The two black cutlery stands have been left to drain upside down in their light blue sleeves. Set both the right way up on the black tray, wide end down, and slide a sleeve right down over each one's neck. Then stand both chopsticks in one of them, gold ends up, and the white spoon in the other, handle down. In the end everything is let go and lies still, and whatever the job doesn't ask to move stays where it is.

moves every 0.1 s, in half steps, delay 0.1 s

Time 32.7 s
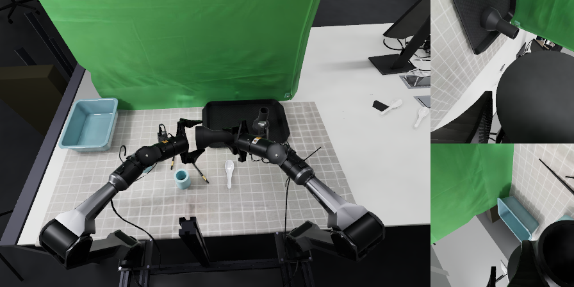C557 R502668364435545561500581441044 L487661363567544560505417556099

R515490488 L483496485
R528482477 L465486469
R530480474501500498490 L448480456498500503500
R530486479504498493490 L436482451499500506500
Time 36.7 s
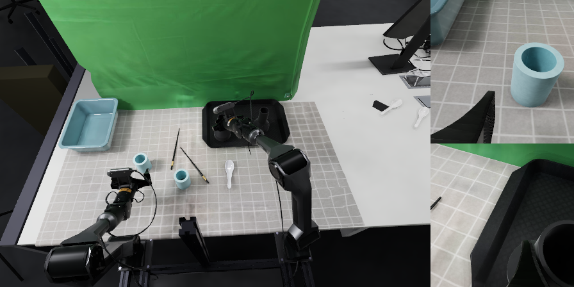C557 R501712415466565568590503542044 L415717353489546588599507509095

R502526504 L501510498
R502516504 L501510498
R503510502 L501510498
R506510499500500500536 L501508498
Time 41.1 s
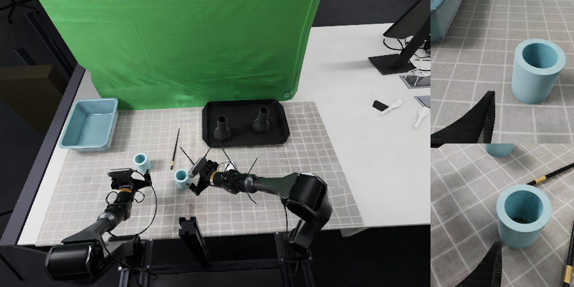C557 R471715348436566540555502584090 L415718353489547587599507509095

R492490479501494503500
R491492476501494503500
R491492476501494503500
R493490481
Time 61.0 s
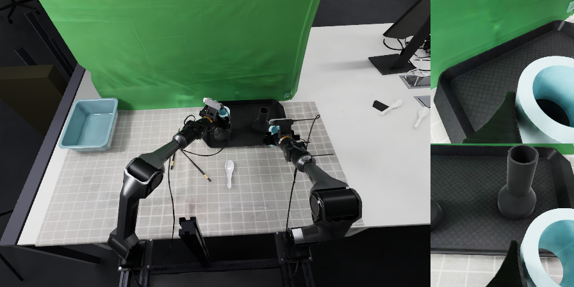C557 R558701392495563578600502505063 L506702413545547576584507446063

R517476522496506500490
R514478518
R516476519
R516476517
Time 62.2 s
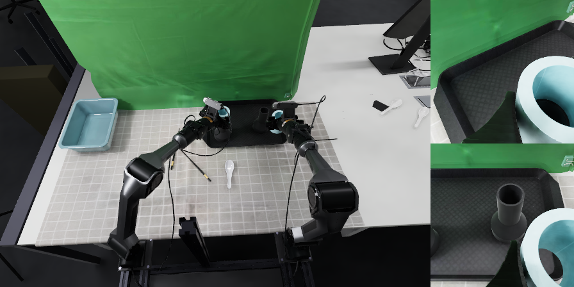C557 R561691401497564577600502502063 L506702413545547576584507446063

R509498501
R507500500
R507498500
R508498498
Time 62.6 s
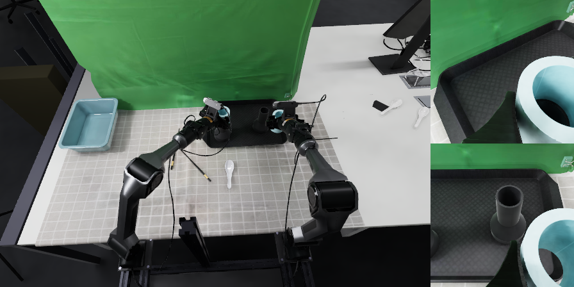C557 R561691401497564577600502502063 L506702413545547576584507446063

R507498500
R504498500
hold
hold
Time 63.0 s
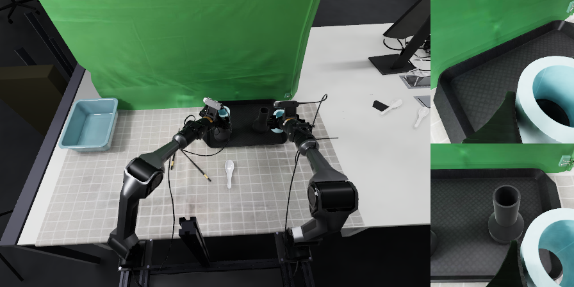C557 R562690401498564577600502501063 L506702413545547576584507446063

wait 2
R492502514507500500490 L500520500
R483502527514496500490 L500538500
R477502540521496501490 L499554502
R473502544525494501490 L499560502
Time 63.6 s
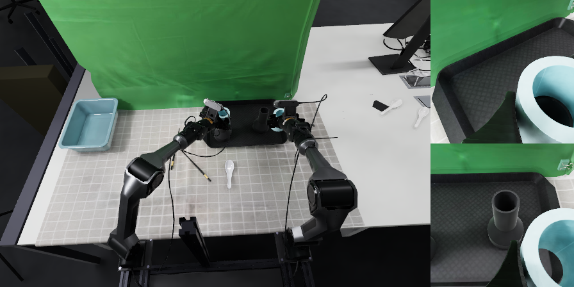C557 R562690404498560580600502501063 L507706412545548576584507446063

R469504542525492501490 L499550502
R467504541525492501490 L499538502
R470502538525492501490 L499520502
R469500535525494501490 L499510502
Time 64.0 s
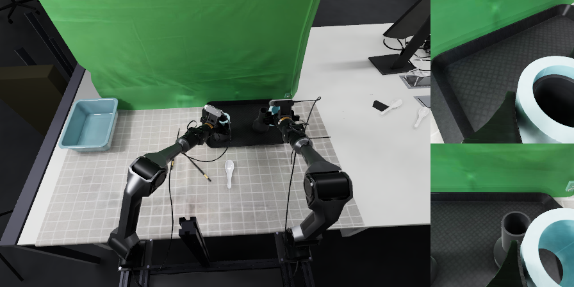C557 R559691411495551586600503504063 L507713412544549575584507446063

R468500532525494501490 L499502502502498497530
R469498530526494500490 L497502501502498497530
R474504526522494502490 L497502501501500498524
R478508524516496501490 L496504500
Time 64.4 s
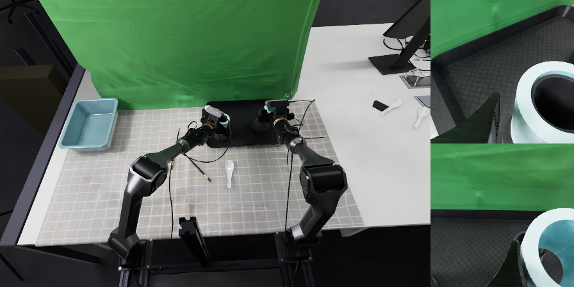C557 R555692417492538592600503507063 L507713413545547576584507446091

R482512522509496501490 L496504500
R486512519506496501490 L497504501
R489502514506498501490 L488492485
R489500507 L479480470
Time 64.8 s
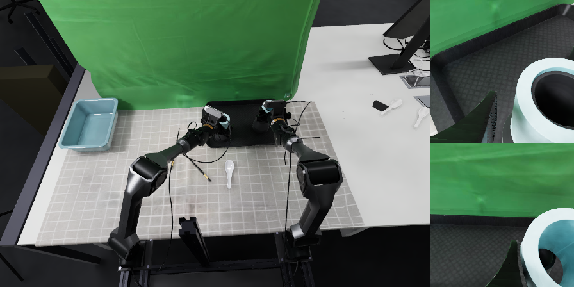C557 R553694420491535593600503508063 L506714412545548576584507446091

R491500504 L467464454
R492500502 L464448445
R493500500 L469448452
R493500500 L477464446494498494495
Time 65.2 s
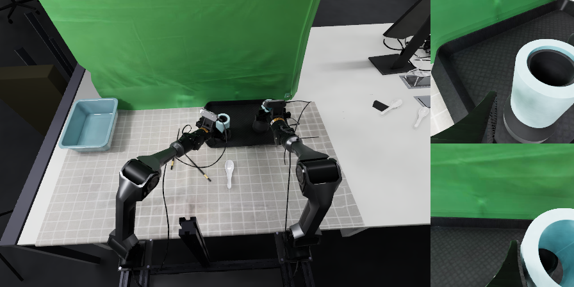C557 R553694421491535593600503508063 L500709403544549576584507447091

R493500500 L483478437484496492495
R496500500 L498504435472490492490
L509524440463486491492
L514538443458482492489
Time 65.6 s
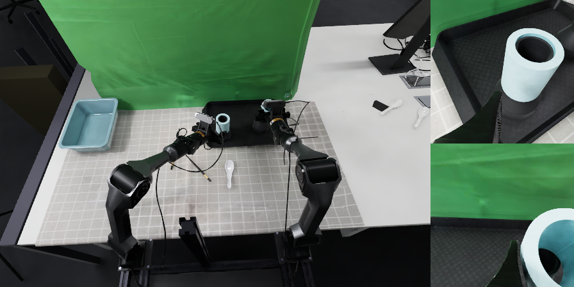C557 R552694421491534593600502509063 L500707395544553572586497449082

L511542445457478497492
L506538445459476498489
L504534448460474496492
L500530451463472498488
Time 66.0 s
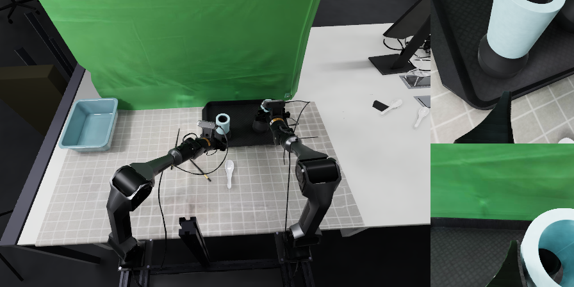C557 R552694421491534594600502509063 L502715384537570561592482465065

L498526450464470501491
L494524449466466502488
L491524450466464505492
L487522449470464507489
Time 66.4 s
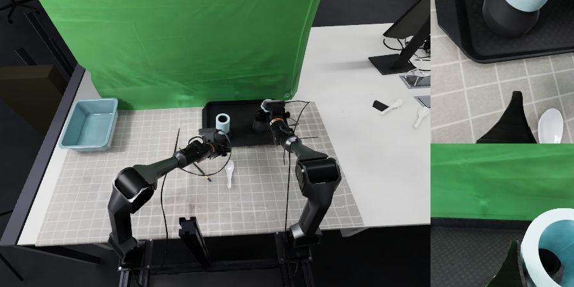C557 R552694421491534594600502509063 L503719376529580553596477483051

L484522450471462508492
L480522450473460509488
L477518453476458511491
L473516453480458513492
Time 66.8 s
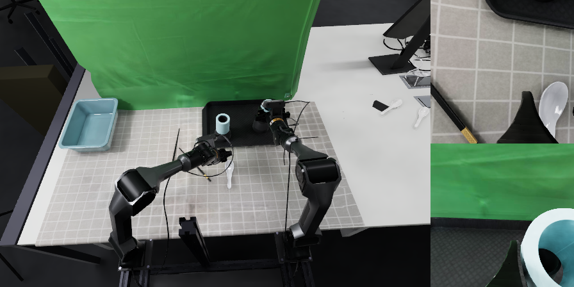C557 R552694421491534594600502509063 L501722367515589543597479510034

L472514454482456514500
L468510457483456516500
L467506458488456516500
L473504471492468514500
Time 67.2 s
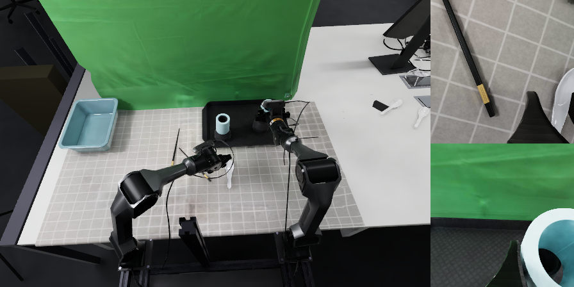C557 R552694421491534594600502509063 L499724361502593537594485532030

L474500477494470513500
L473498479496472514500
L473498479498472515500
L479500485498482511500
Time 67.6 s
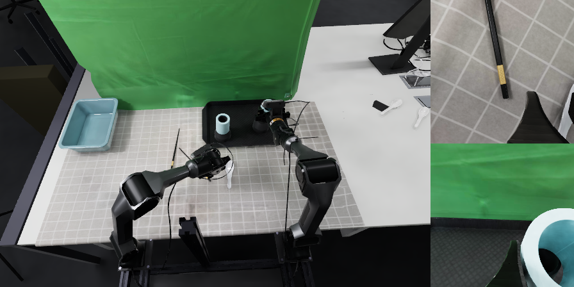C557 R552694421491534594600502509063 L496724356491594533587491549030

L481498488500484512500
L480498490500484512500
L480496487500482512500
L480496490501484510500
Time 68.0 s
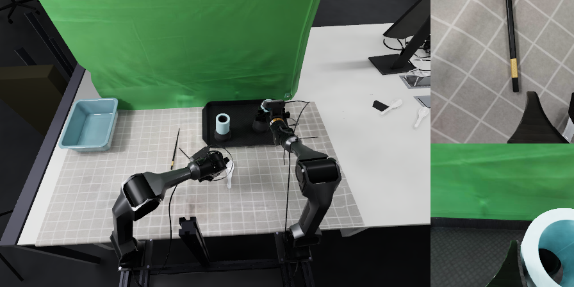C557 R552694421491534594600502509063 L494724354486594531582494556030

L482496491501486510500
L482496491501486510500
L484496495501490510500
L487496499502494508500
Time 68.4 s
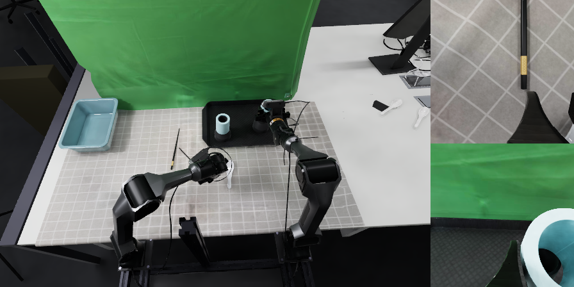C557 R552694421491534594600502509063 L493724353482594530579495561030

L487496502500496507500
L489498503500498507500
L489498503500498507500
L489498503500498507500
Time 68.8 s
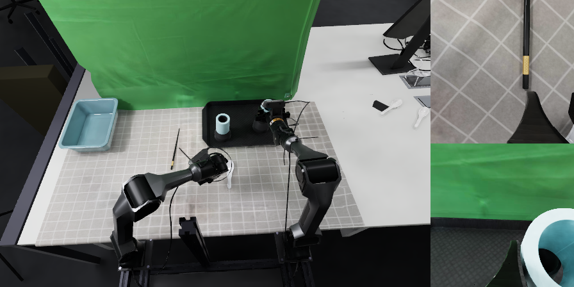C557 R552694421491534594600502509063 L493723353481594530578496562030

L492498502501498506500
L494498501
hold
hold
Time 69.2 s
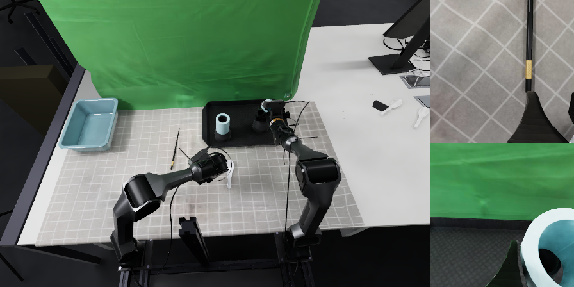C557 R552694421491534594600502509063 L492723353479593530577497563030

hold
hold
R500500504 L486518515496500502500
R498500511 L472534530494500506500
R499500513 L460550541493502507500
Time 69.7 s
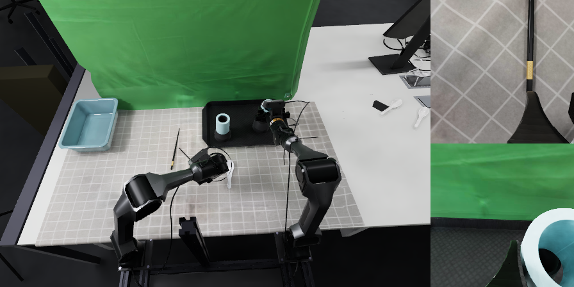C557 R552694421491534594600502509063 L491724354477593530577499563030

R498500518 L457560546491504506500
R499500516 L469550535493504503500
R499500516498500499490 L477548526
R499502516496500500490 L482548522
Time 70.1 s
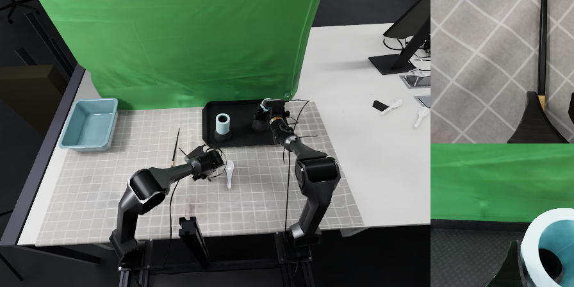C557 R552694423491534594600502509063 L484733360474593526577504563030

R499504516491500499490 L487544518
R502506515489500498490 L489538514
R502508513487500499490 L492524509
R501508510487500499490 L494514506
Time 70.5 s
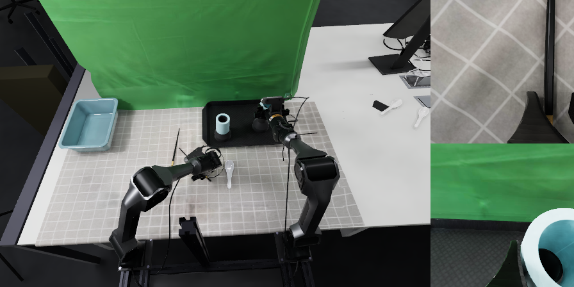C557 R552693424491537592600502509063 L483739362474593526578505563030

R501510510487500499490 L495508504
R503512511485500498490 L496506502
R503512511485502498490 L494506501
R504514509484502499490 L496506502
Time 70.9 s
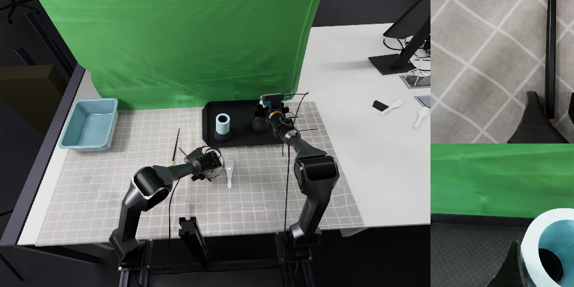C557 R551693425491544589600502509063 L483739362474593526578505562030

R504516509484502499490 L496504502500500500470
R504516509482502498490 L497500501500500500470
R504518509482500498490 L497500501500500500485
R504518509480502497490 L498500499500500500494
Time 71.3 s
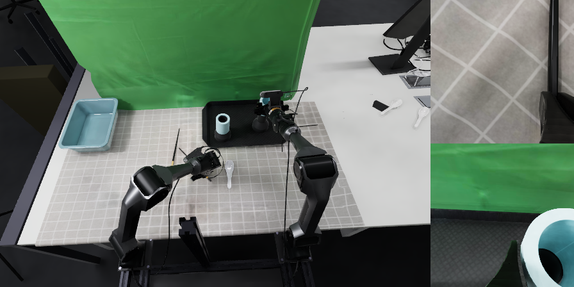C557 R551693426491549587600502509063 L483740363474593526578504563006

R504520509480500497490 L498500499500500500494
R504520509479502499490 L498500499499500502494
R503524507480500497490
R503530507481502500490
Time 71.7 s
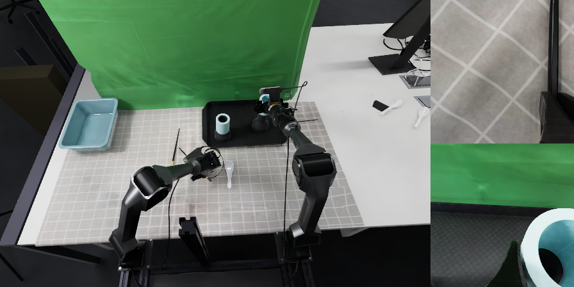C557 R551694428492557582600502509063 L483740363474593526578504562006

R504540505482502498490 L498476499
R505548503484502499490 L498452499
R504548500484502499490 L505424503499494494494
R504548498486500500490 L515404507498486485494
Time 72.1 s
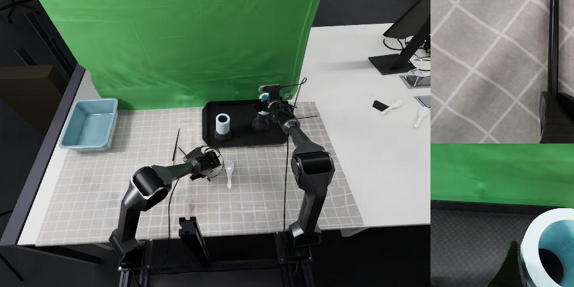C557 R551695429492560580600502509063 L482736363473593526578506562006

R504540498488500500490 L516420505496486483494
R504512500 L521438504493480477494
R505502503 L528452508490476470494
R505500503 L535452512490472463494
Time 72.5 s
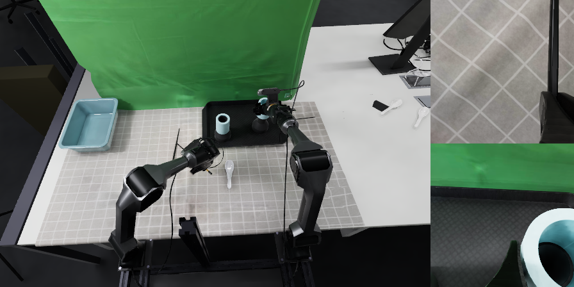C557 R551700428492564576600502509063 L485726365481596521572500570006

R505500503 L538450514489470460494
R505500503 L540446515490472459494
R503500502 L542444516489472458494
L543442518490474456494
